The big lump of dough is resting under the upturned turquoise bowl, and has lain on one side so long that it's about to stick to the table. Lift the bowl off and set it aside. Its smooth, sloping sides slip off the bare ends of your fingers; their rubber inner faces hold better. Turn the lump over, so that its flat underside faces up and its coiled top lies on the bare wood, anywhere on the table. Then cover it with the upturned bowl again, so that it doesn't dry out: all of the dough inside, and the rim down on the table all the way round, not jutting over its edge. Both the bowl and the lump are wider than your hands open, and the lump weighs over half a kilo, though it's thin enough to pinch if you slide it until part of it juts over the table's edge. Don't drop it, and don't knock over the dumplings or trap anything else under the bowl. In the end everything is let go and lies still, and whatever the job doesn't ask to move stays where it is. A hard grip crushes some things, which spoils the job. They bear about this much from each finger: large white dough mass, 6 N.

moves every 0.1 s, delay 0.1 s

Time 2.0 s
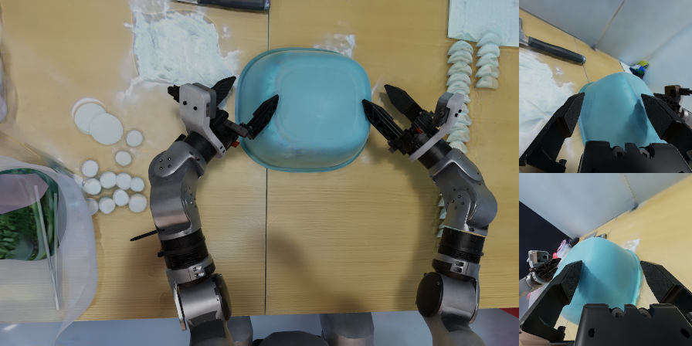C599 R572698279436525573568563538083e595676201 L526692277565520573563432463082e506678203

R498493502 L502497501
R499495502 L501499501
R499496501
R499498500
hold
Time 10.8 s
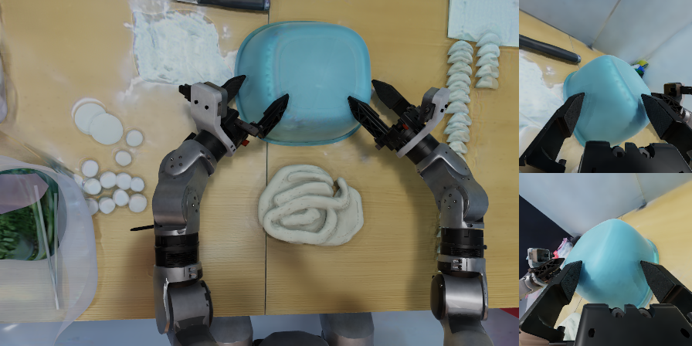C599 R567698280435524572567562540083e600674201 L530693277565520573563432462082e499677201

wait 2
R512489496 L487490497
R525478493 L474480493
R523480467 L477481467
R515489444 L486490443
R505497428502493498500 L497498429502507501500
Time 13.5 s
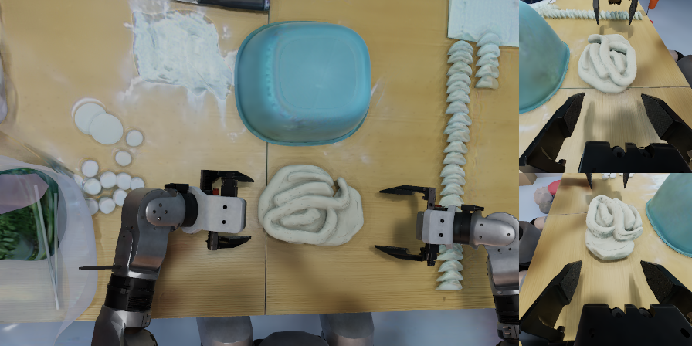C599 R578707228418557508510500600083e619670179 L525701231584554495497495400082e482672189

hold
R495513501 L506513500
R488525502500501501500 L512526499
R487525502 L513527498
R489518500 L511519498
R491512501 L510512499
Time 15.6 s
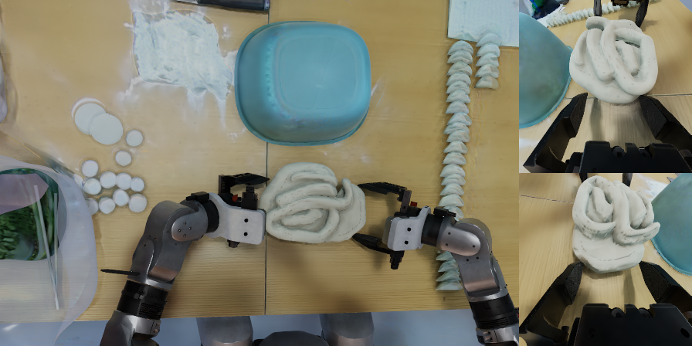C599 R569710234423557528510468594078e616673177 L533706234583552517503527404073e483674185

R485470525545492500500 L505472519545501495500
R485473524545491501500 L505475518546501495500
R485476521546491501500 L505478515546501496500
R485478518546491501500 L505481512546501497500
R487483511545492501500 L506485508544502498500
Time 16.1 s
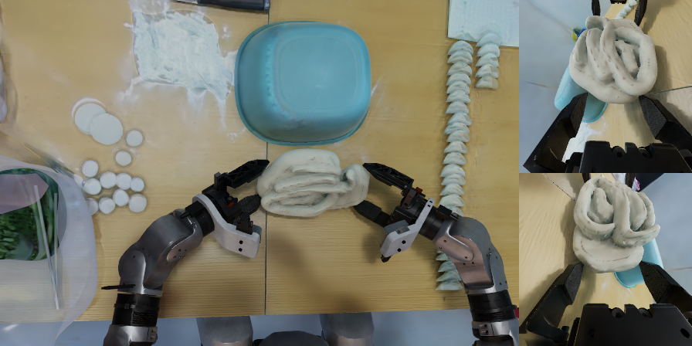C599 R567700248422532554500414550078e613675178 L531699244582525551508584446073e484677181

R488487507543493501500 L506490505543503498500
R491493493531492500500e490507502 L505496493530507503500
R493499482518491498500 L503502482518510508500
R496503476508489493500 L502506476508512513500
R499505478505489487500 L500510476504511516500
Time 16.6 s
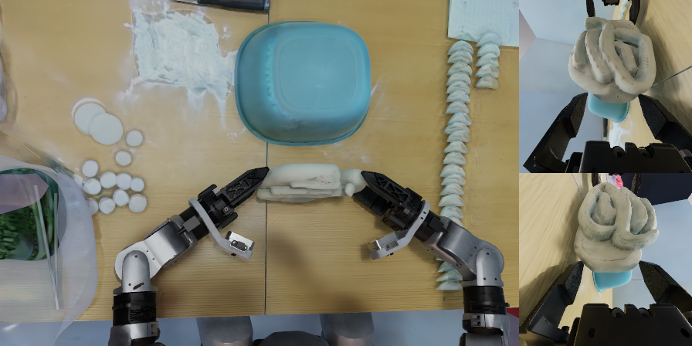C599 R566699245419517555492402519077e611677179 L529699242584514552498597478072e486677181

R502505485502492490500 L499509483501508511500
R506506494500496495500 L497507491499505506514
R509505497 L492507495498503502500
R514505498 L488506496497502501496
R516502498 L486501498499501499495
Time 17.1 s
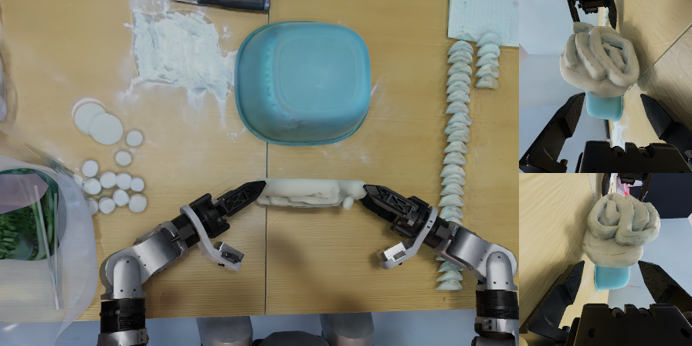C599 R571701242417524550482403516076e615674179 L525701239585522547486597479076e482674181

R517500499 L485500498499501499495
R511497500484501508500 L489498498483500493500
R506497500468503514500 L494496498467498486500
R502492500458504521500 L499490498457496479500
R502493499455505522500 L499490497455496478500
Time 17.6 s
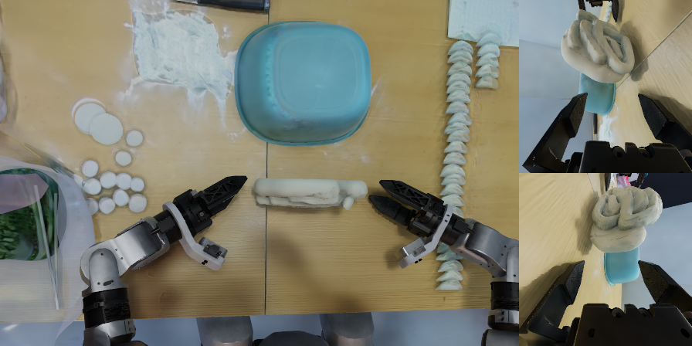C599 R575702242416529545492411544076e617671182 L520701239587527541496587451074e480671185

R502493500454505522500 L498489498454495478500
R501495500453506522500 L498491499453495478500
R501496500452506522500 L499492499452495478500
R502496500452506522500 L500491500452495478500
R501494500453505522500 L499491499452495479500
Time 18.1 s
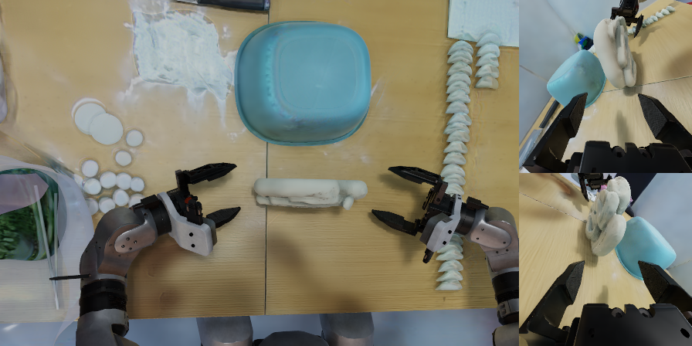C599 R577701241409529530520468592076e619667186 L519696239593525528521527406073e478667188

R502494500453505521500 L499491500452495480500
R501496500469503514500 L500494500468497486500
R500497500485501507500 L501497499484499493500
R499498501496500502500 L501499499496500498500
R499498501
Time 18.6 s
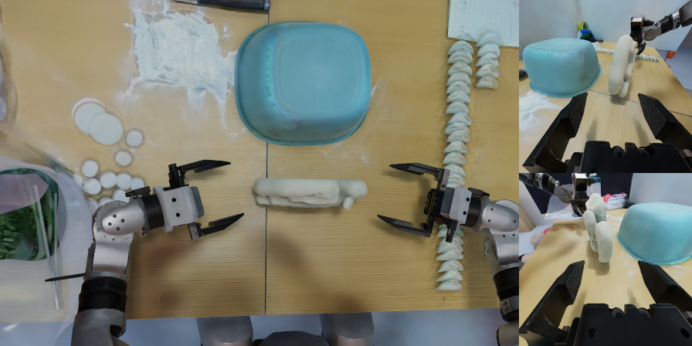C599 R577701240406525525527503596076e620666188 L518694239595521523526490404073e476665189

R499498501
R499498501
hold
hold
hold
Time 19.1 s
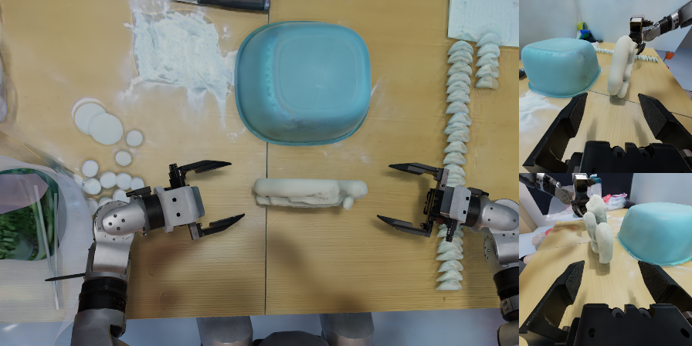C599 R576700240406524525527504596076e620666187 L519694239595520523525490404073e477665190

hold
R489500496500502500500 L511500503500502500500
R478501492500505500500 L522500506500505500500
R470501492500503500500 L530501504500505500495
R467501496 L532504498499503500495
R477502494511495497500 L524504488510501503495
R486503488521490494500 L517504482521501505495
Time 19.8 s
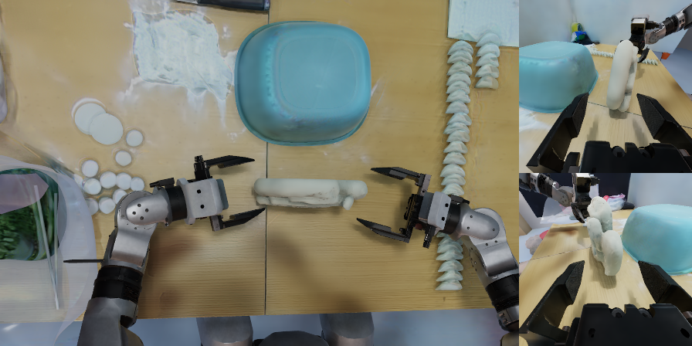C599 R567700239407524528529501596076e621666184 L529694240596519521522492403068e478666191

R493502483528490492500 L509502478528502507495
R497502481529494491500 L506499479531503508495
R499499485529497491500 L504496484531502509495
R498496489529499490500 L504496487530501509495
R499496491530500489500 L504496488530500510495
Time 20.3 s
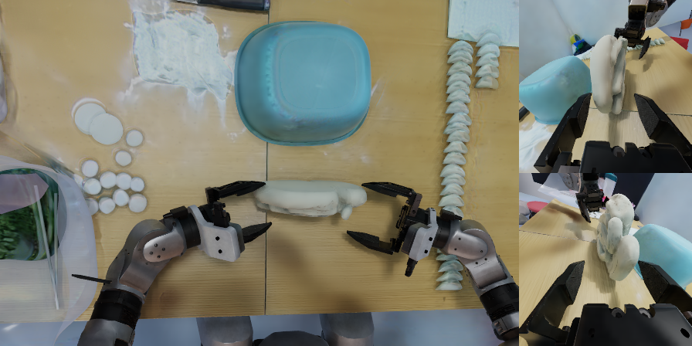C599 R565700234408525531519459589076e621667180 L531695232593522529520534408060e476666183

R498496489531500487500 L503497486531499512495
R497499487532500486500e499504476 L504500483532501513495
R496501485532498485500e496507474 L506502482533502514495
R495505486532496485500 L506506483532504515495
R496507487531493483500 L507509483532506516495
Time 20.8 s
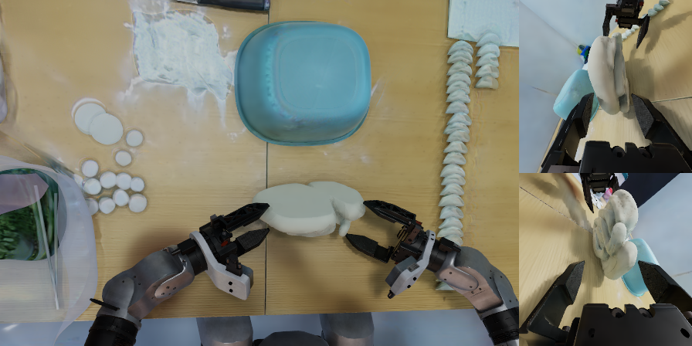C599 R565699229414526543507421562076e621668171 L531697225589524540510574433052e474665176

R497510489529493484500 L506512487530507515495e506510484
R497513490526493485500 L505514489527507514495e508511485
R496516491524494486500 L504515491525506514500
R497515493523495488500 L504514492524506512500
R499513496516496491500 L502512496517503508500
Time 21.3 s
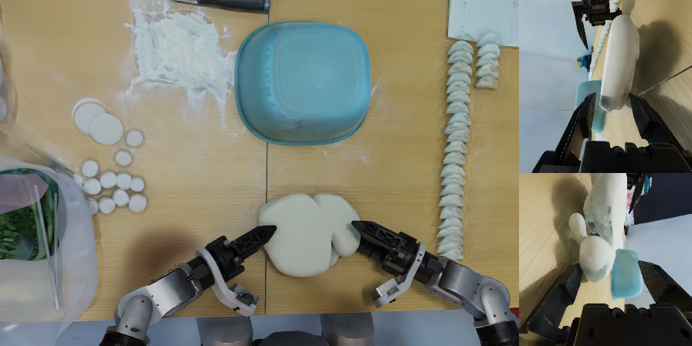C599 R563703226415526546483404523076e618671167 L533704221586528542484594470047e476668170

R502514498508498494500 L500511497509502504500
R512514498501500496495 L491505497503501500500
R522512498498502497495 L482504497
R536509496497501497495 L469499497
R545505496497501497495 L460498497
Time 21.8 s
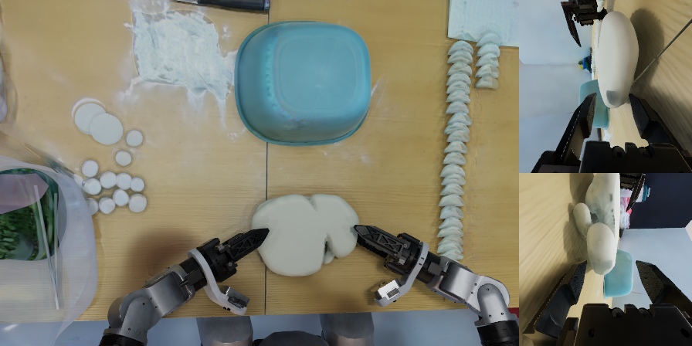C599 R571704226415525547480403517068e619669168 L525705221586527543482595476046e475667170

R533506495497501497495 L471498497
R515505496498501499495 L487501497
R503504497499501500495 L499501497
R501503497498500500495 L499502497
R501503497498500500495 L500502497
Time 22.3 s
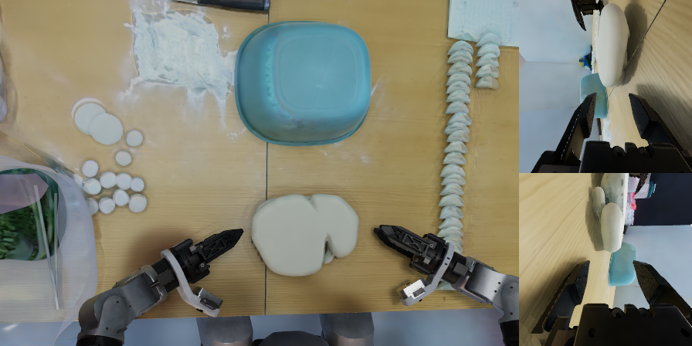C599 R577705226416528547478404517060e622666168 L520704221586527543482595476046e473664171

R501503497498500500495 L500502497
R501502498499501500495 L500502497
R500501498499501500495 L500501498
R500501499500500500495
R499499500501500501495
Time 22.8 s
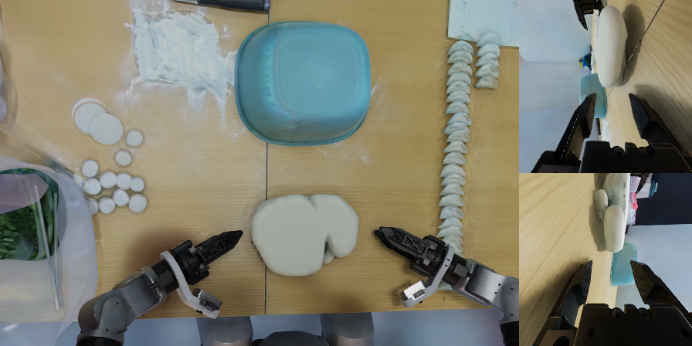C599 R578706225416529546478404519052e622666168 L519705220586527542482595475046e473663170

R499499500500500501495
R500501500500500500495
R500501500500500500495
hold
hold
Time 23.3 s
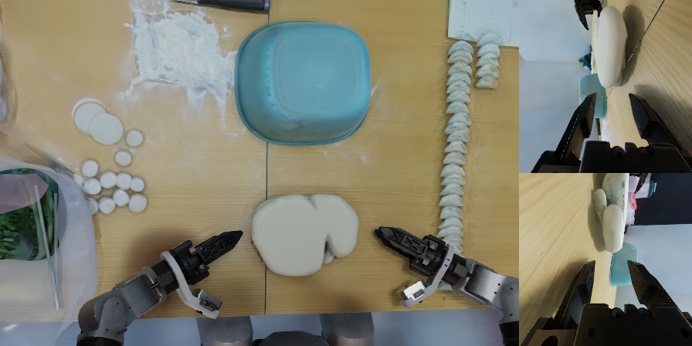C599 R577705225416528547479404519044e622666168 L519705220586527542482595475046e473663170

hold
hold
R503483503482508510511 L497484503483491490510
R507467505465517521511 L495467505465483479510
R505458513455523533515 L496459514455477468513
R501462519454524537509 L499462522453476463508
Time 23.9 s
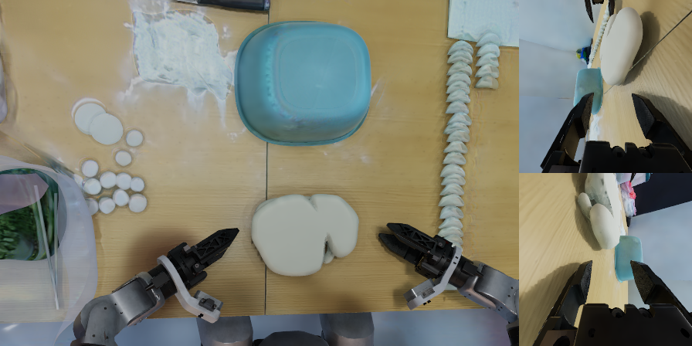C599 R580698228419529551506417556060e624662168 L518696222584526548510579440060e471659170

R497475524453523540511 L501475526453477461510
R497482525453523541507 L501482528453477460506
R495487527453524542509 L502488530453477460508
R495491527453523541505 L502492531452477460506
R493493530454522541507 L503495534453478460508
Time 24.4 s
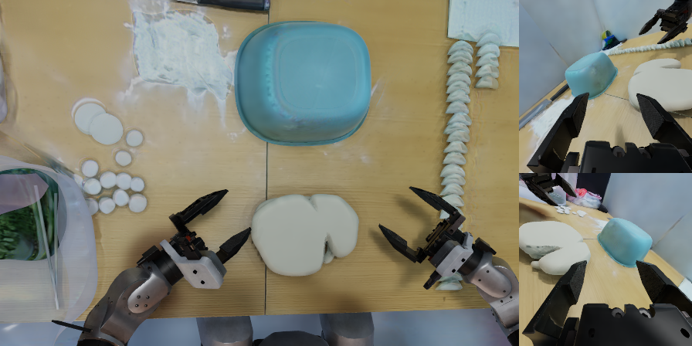C599 R579692240426520564564488576073e626660172 L520688235576515563563505423073e471658176

R493495534455521540505 L504498536453479460506
R492497544457519538507e491516523 L506500547456480462507
R490499554460518536505e485521534 L508501555459481464505
R492503562471512525500 L508507561470486475500
R496507566482506514500 L506511562481491486500
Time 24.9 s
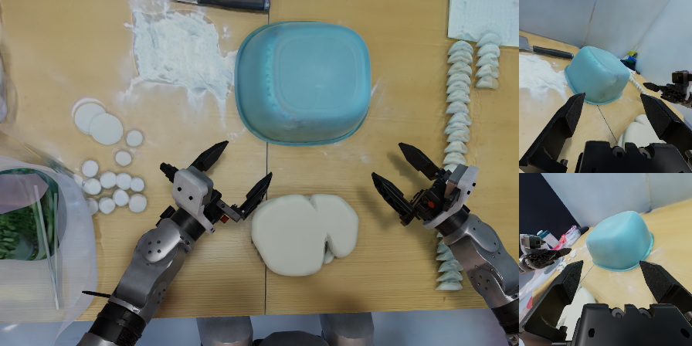C599 R574691259433521571568555548081e621663184 L524686255566516573565438456080e475662186

R499511568492502505500 L503512566491495496500
R499516566495500502500 L502516565495497500500
R503514541497500499500 L499513541497498502500e528505533
R509509518498502497500 L493508519499498503500
R507505501 L494502503
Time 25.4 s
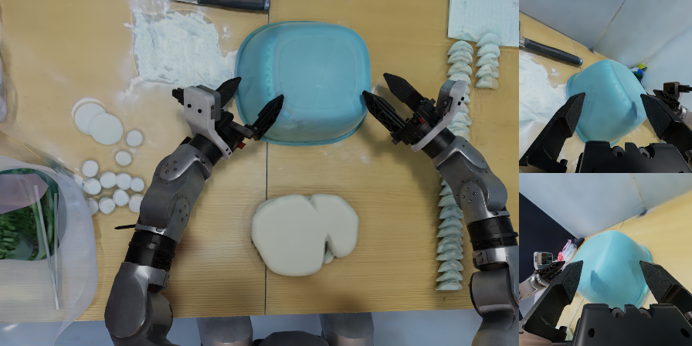C599 R573697281433525570566563541081e608665205 L526692276563521575564431466081e487667202

R500496501 L498494504
R500495502 L500494503
R499494502 L501494503
R499494502 L501494503
R499495502 L501495502
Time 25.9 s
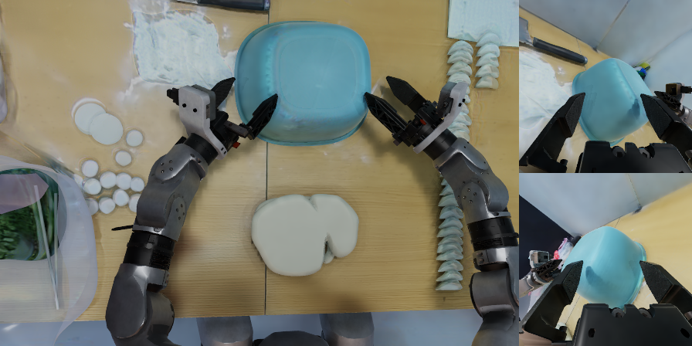C599 R573697281434525570567562541081e608665205 L526691277563520575564432465081e487668202

R499495502 L501497501
R500497501
hold
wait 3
R489502499 L511501500
R477503499 L521502500
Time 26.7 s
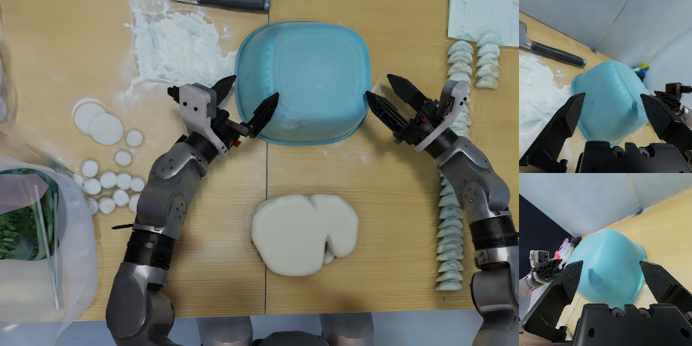C599 R571695282433524571567562542081e608665205 L528691277563520575564431465081e488668203

R469505498 L528503500
R467506497 L529504499
R479505498 L518504499
R482505494499497501500 L516504495
R483500492498495502500 L515498493499504499500
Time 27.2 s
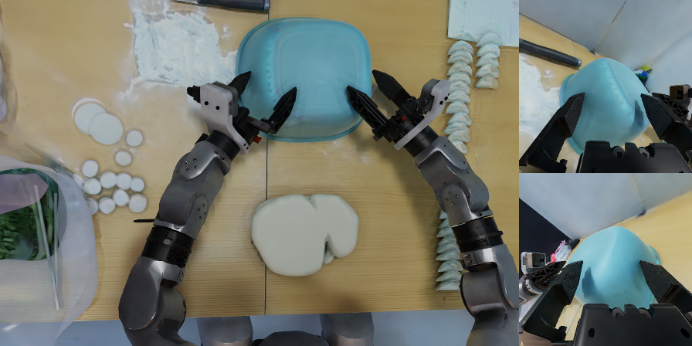C599 R566696283437524574570559540081e606666205 L532691279559520578567433467081e490669204

R485495493498495502500 L514493493499504499500
R484479492498495502500 L514477493499505499500
R484463492499495504500 L514462493500505497500
R483454485499495504500 L514455486500505496500
R485455480499496504500 L512454480500504496500
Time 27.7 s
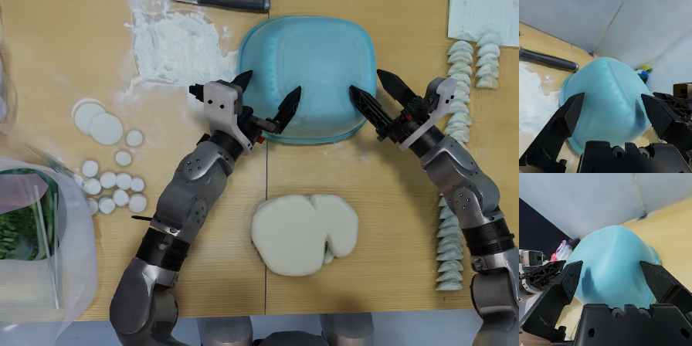C599 R566687282438527574571559539082e611665202 L533682278558522578569435467082e486668201

R483467460500495505500 L514466460500505496500
R485480444500495505500e518514462 L512480445499506496500e482509465
R484483433501495505500e516517452 L513485434501506495500e483512455
R486481433503496504500 L510484434502506496500
R487480433504495504500 L509483433504505497500
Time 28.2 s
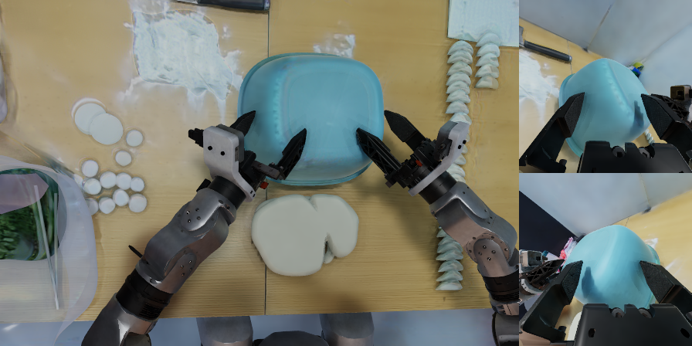C599 R566682261438529573571560536082e619666186 L532676257559524577568434469082e478667187

R488483432504496504500 L509485433503505497500
R489483432504496504500 L509485432504505496500
R490485432503496503500 L508487433503505497500e495484441
R491486436504496503500e494486436 L508486436504505497500e501481440
R491488438504496503500e486481433 L507488439505505498500
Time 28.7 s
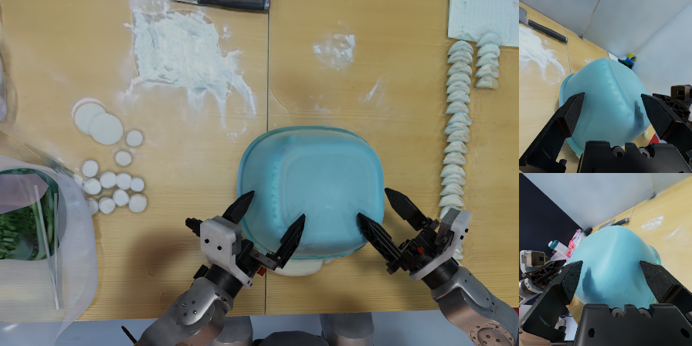C599 R565680232438528573570562536082e622663161 L531675229560524576567432469082e473661165

R492500451504497502500 L507499452505505498500
R493512463504497501500 L508508463504505497500e502481480
R494523480503497502500 L508518479503503495500e510508484
R493536486499496501500 L507534485499503498500
R493536491498497502500 L506537489497503498500
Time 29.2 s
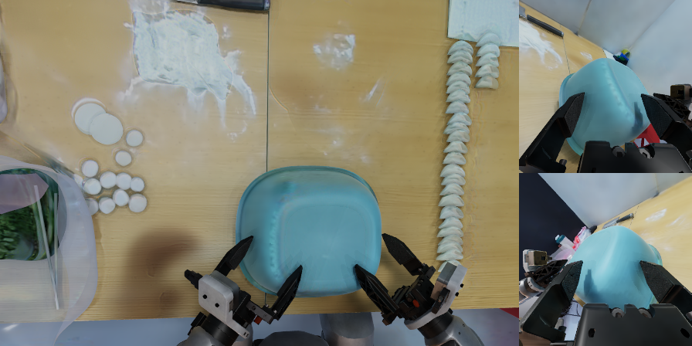C599 R565685220437523575570559540082e614661144 L531680217561518577566435463082e474656153

R494534492497498502500 L506536489496503499500
R494528491497498503500 L505531488496504499500
R494524491497498503500 L505526489496503498500
R502515492497498503500 L497517490496503498500
R511507494497498502500 L489509492497502498500
